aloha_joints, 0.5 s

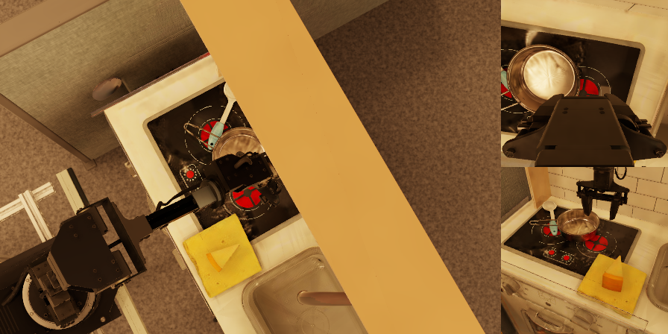R joints 2 20 8 1 60 -9, 354 12 77, 0 0 -100, 18 -98 0, 46. Camera 273 -112 1296, 7 12 -99, 89 -46 0
[0.038, 0.354, 0.136, 0.018, 1.044, -0.165, 0.82]

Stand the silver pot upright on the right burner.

[0.063, 0.394, 0.120, 0.014, 1.025, -0.144, 0.82]
